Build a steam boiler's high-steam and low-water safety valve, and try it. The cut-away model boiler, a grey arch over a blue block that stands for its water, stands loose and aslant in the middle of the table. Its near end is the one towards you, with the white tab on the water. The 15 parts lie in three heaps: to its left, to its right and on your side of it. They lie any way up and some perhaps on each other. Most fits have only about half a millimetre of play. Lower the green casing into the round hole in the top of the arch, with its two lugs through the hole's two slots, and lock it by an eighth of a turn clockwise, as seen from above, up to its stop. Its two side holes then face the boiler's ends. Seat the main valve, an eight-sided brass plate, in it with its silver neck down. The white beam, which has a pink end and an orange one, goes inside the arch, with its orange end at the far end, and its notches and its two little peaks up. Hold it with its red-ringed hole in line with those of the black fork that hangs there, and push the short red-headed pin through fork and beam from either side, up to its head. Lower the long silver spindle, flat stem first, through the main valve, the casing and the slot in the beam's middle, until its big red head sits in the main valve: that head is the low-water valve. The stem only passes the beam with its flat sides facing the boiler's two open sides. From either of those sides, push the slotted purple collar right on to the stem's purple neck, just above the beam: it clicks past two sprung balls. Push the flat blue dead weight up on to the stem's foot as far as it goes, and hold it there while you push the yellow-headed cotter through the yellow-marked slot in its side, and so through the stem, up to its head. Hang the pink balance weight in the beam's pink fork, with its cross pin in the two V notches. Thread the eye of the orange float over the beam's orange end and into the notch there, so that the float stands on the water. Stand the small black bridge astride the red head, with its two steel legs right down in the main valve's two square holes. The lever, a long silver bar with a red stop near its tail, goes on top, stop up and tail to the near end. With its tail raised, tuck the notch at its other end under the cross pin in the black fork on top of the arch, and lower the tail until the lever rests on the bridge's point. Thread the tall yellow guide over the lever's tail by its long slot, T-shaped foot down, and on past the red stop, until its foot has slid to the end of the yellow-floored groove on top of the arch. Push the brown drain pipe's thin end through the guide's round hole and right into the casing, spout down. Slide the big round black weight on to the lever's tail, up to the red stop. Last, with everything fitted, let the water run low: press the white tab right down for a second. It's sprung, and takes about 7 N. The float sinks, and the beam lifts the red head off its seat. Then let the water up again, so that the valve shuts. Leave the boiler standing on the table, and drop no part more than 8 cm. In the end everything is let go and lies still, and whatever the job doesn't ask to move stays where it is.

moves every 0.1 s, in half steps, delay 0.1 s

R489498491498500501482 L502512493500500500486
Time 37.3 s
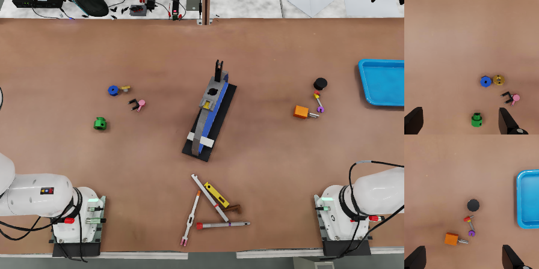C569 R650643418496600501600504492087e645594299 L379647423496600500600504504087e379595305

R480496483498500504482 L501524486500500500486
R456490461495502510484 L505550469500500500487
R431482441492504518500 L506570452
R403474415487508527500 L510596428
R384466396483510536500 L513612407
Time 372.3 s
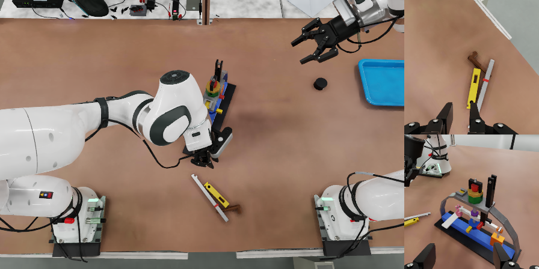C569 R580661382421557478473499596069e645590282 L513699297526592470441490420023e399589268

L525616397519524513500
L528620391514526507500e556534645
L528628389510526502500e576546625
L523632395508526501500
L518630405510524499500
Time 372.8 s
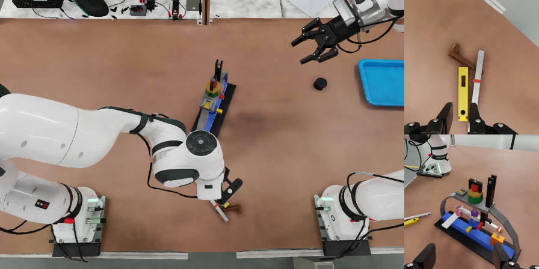C569 R580661382421557478473499596069e645590282 L517720277515598485427501432023e406593285

L515612434507516499500
L513596460506508500500
L511568488
L512546508
L513524518501494502500
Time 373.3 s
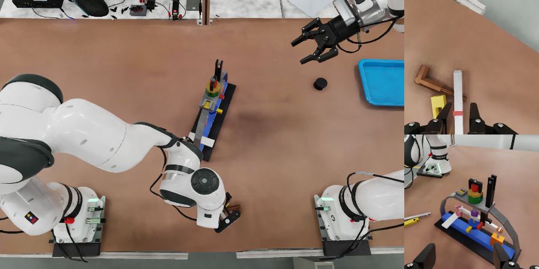C569 R580661382421557478473499596069e645590282 L518740263515598486419504442023e420601293

L513510521503494500500
L510502521503492500500
L509500519503492503500
L507500518503492503500
L507502518503492503500
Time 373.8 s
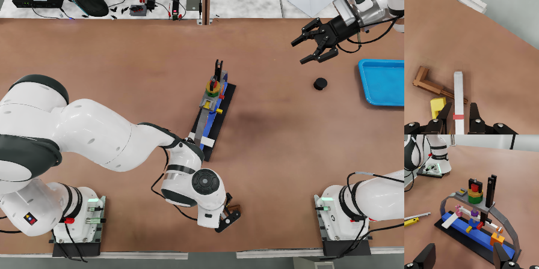C569 R580661382421557478473499596069e645590282 L519742263516598486419505442023e422603294

L503502516503494503500
L501502510
L498502504
hold
hold
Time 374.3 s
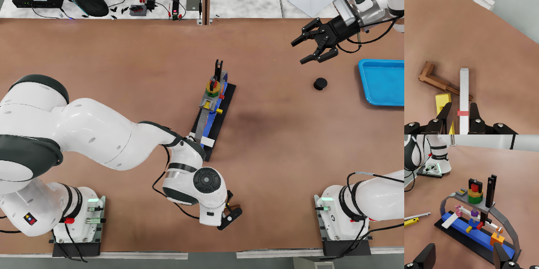C569 R580661382421557478473499596069e645590282 L520742265515598487420505440023e422603294

hold
hold
hold
L500510500
L502518499
L505534496
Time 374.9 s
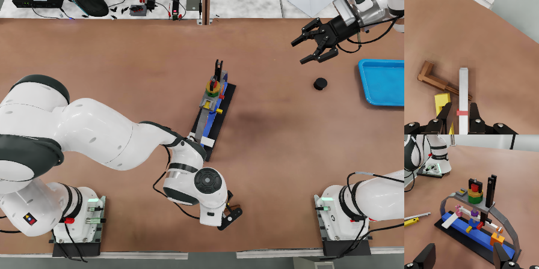C569 R580661382421557478473499596069e645590282 L520742265515598488420504440023e423604294

L509546492500500497500
L515550490
L517550486498500494500
L517542486498500494500
L516536488498500494500
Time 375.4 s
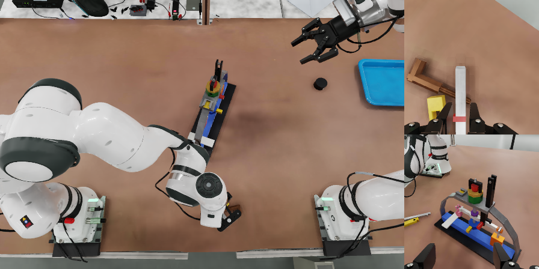C569 R580661382421557478473499596069e645590282 L520751265513599489420505440023e428607294

L516526491498500494500
L515518493498498494500
L513510494498498494500
L512504495498498494500
L510500496498500494500
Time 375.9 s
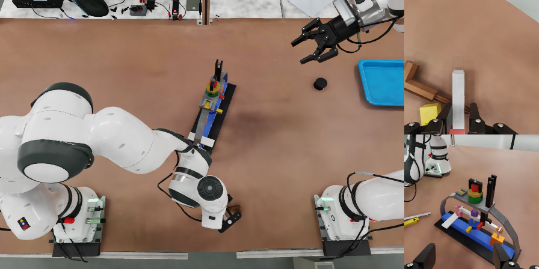C569 R580661382421557478473499596069e645590282 L521756264514599489420505440023e432611294

L509496495498500494500
L507496496498500494500
L507494496498500494500
L507494496498500494500
L505496496
hold
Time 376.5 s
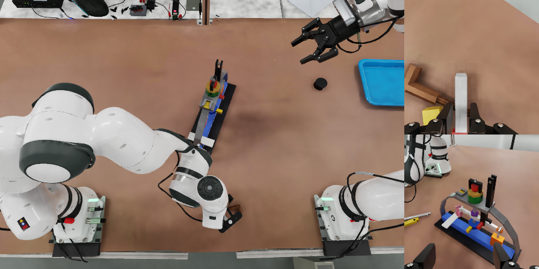C569 R580661382421557478473499596069e645590282 L522756264515598489420506440023e432611294

hold
L494500500
L494500500
L494500500
L496500501
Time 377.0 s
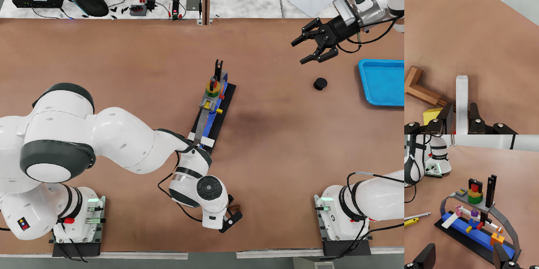C569 R580661382421557478473499596069e645590282 L522756263516598488420506440023e432611295

hold
hold
hold
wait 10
L498498501500500500476
L498498501500500500476
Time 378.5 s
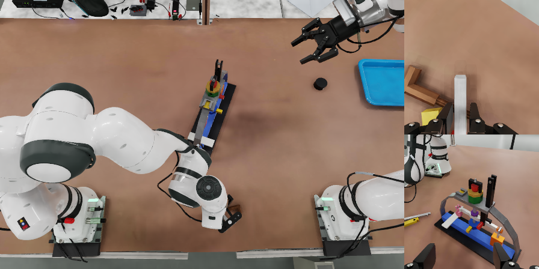C569 R580661382421557478473499596069e645590282 L522756263516598488420506440023e432611295

L498498501500500500477
L498498501500500500486
L498498501500500500486
L498498501500500500486
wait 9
L502486499
L502472499
L498452501498492504490
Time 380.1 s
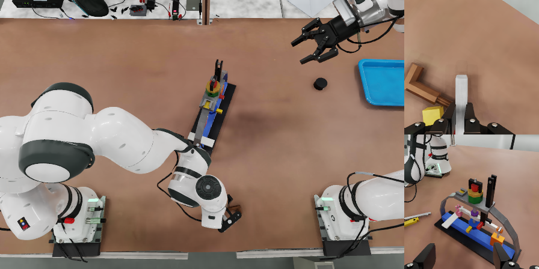C569 R580661382421557478473499596069e645590282 L522756264517598488420506440014e431611294

L493436504498482507490
L476424515497460515490
L466418524496444522490
L452418536494422529490
L446420544493410532490
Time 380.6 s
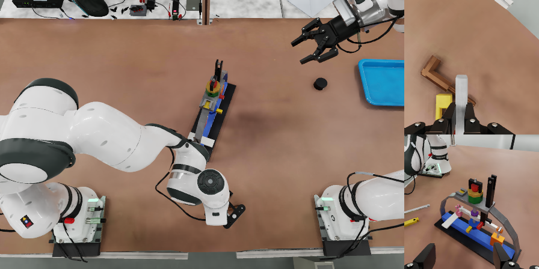C569 R580661382421557478473499596069e645590282 L521745267514598489433501426014e425605293

L444426546492400533490
L446432541490396535490
L451436535488394535490
L455440531486394533490
L460442530485394534490
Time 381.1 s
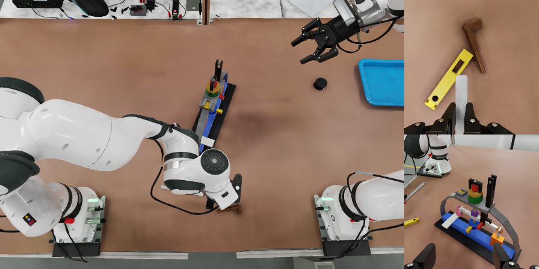C569 R580661382421557478473499596069e645590282 L511733277500599488490489401014e415597287

L464444529483396533490
L471442528482396534490
L476442524481396533490
L479442521479396534490
L480440520478396532490
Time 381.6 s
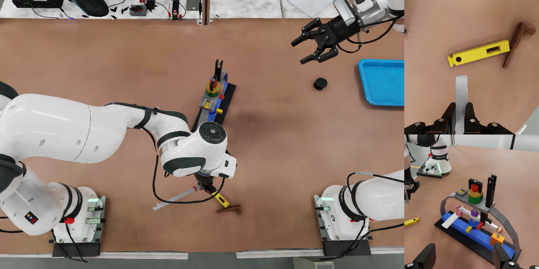C569 R580661382421557478473499596069e645590282 L502725285492597478556486418014e408594284

L483440520476398534490
L484438519473398533490
L489438518471400533490
L490436516471400533490
L493436517468402533490
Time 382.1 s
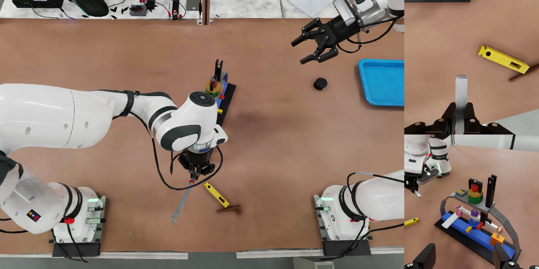C569 R580661382421557478473499596069e645590282 L496717292492592461596496472014e404592284

L496434517466404534490
L497432518464406531490
L500430518462406533490
L502428517459408532490
L502428517458410531490
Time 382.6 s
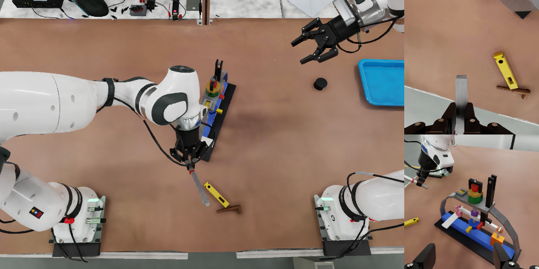C569 R580661382421557478473499596069e645590282 L492708298504583444593517532014e400591284

L502428517454412529490
L502428517453414528490
L500428518450416527490
L503426519447418527490
L507422520443420526490
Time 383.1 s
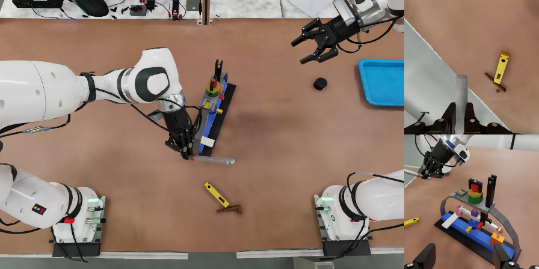C569 R580661382421557478473499596069e645590282 L491699305524569432557546568014e396590283

L510420521440422523490
L512418524438426519490
L515416524436428518490
L519412526434430515490
L522410529432434513490
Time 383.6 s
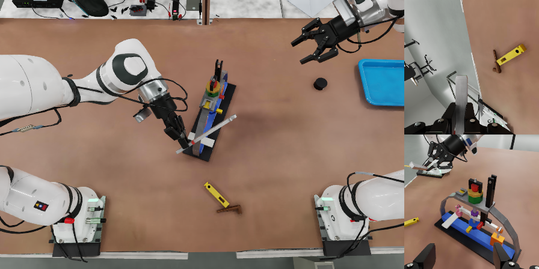C569 R580661382421557478473499596069e645590282 L491688312550551430513576564014e392589281

L523406530430438508490
L526402533429440506490
L527398537426444500490
L525394542424448497490
L526392546425454493490
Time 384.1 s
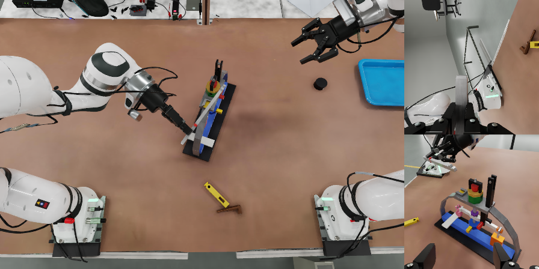C569 R580661382421557478473499596069e645590282 L494675319574527439487596527014e389588279

L526390552428458490490
L526418554441468490490
L524444556453476488490
L521468545470486489490
L520482538478494490490
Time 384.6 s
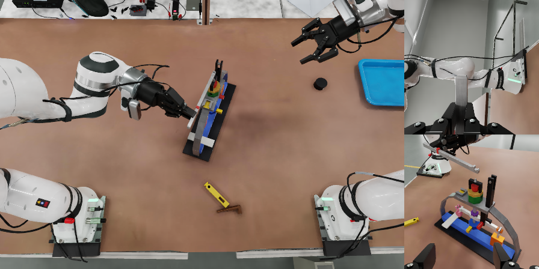C569 R580661382421557478473499596069e645590282 L497664328588507453486598489014e388588278

L519486528484498490490
L519482526487498490490
L520476523488500489490
L521472521491500489490
L520470520491500489490
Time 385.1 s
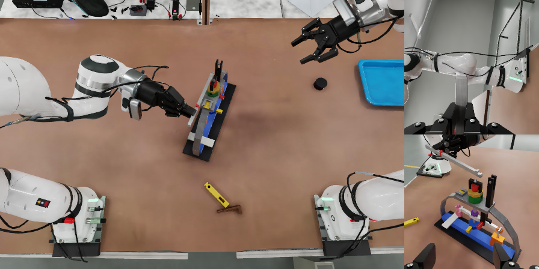C569 R580661382421557478473499596069e645590282 L497666330589505454486598485014e388588280

L520470520491500489490
L516476518492500491490
L512486514495502494490
L508494509
L504498502
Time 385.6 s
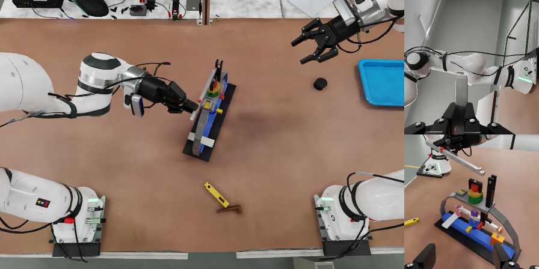C569 R580661382421557478473499596069e645590282 L499662332589500454491598481014e389588282

hold
L500500494
L499498493
L499498493
L502502499
L503506503498500501490
L504508507
L506512513496498501490
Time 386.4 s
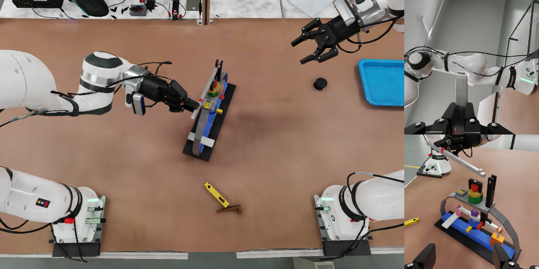C569 R580661382421557478473499596069e645590282 L500662333589499454491598480014e389589285

L507516518
L510518521494498500490
L509516519
L509512516
L508508512
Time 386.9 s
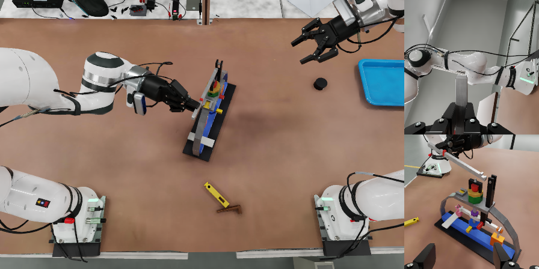C569 R580661382421557478473499596069e645590282 L500664334589498454491597478014e390589287

L505504509
L504504507
L502504506
L504504505
L504504505
L503504503
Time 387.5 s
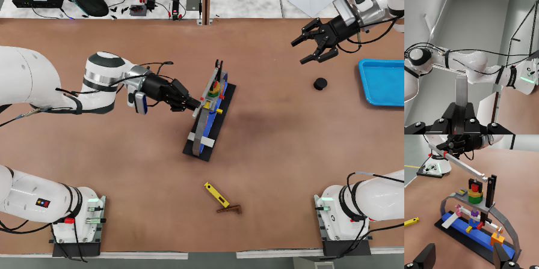C569 R580661382421557478473499596069e645590282 L501664335589497454491597477014e390590288

hold
hold
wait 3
L502502506
L504504510
L504504510
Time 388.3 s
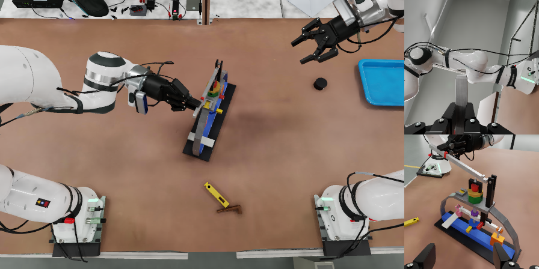C569 R580661382421557478473499596069e645590282 L501665336589497455492597477014e391590289

L504506507
L501506504
L500506503
L500504503
hold
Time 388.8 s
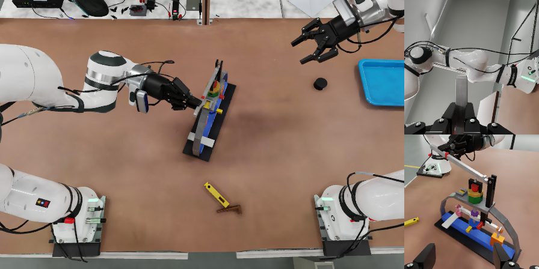C569 R580661382421557478473499596069e645590282 L502665337589497455492597477014e391590290

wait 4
L501502502
L501504504
L502504509
L504504510
L505506515
L505506515
L505506515
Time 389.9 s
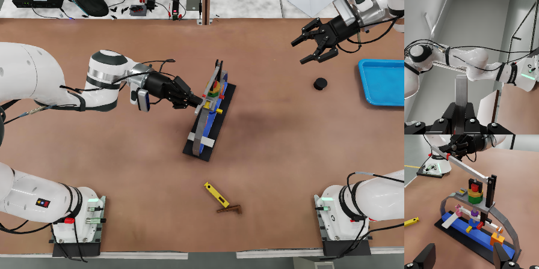C569 R580661382421557478473499596069e645590282 L503665339589497455492597477014e391591292

L503506513
L501504507
L498504504
L497502500
L497502500
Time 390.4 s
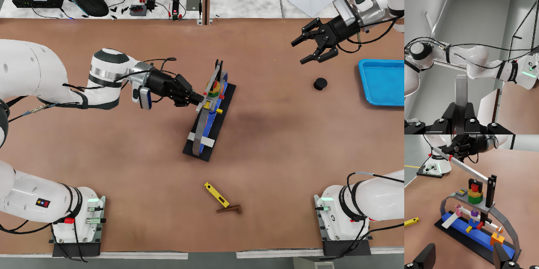C569 R580661382421557478473499596069e645590282 L504666341589496455492597477014e392592294

L497502500
L497502500
L497502500
L497502500
L497498500
L497496500
L497492500
L498490501
L499494498503500497490
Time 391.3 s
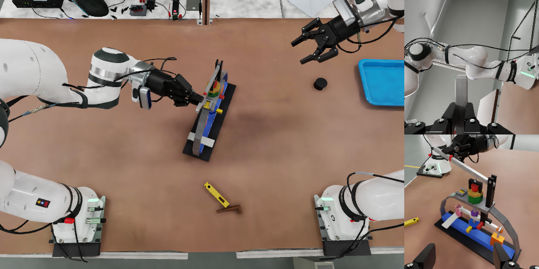C569 R580661382421557478473499596069e645590282 L503666341589497455492597478014e392592294

L499500498507500496490
L497510497513500494490
L497518497518500493490
L498528494518500493490
L498530494519500491490
L499532496519498491490
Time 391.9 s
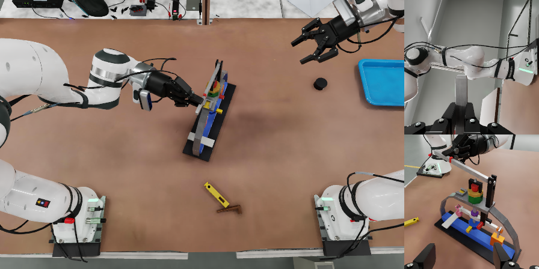C569 R580661382421557478473499596069e645590282 L503669341589498454495599486014e392592295

L499532496520498493490
L499528496519498494490
L499526496516498494490
L499522496515498495490
L500522497515498495490
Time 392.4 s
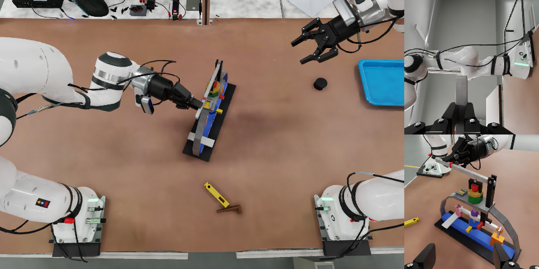C569 R580661382421557478473499596069e645590282 L503674340589499454500600497014e393593298

L500514497510498496490
L500508497506498498490
L499504496
L499502496
L499502496
L499502496
L499502496
L499502496
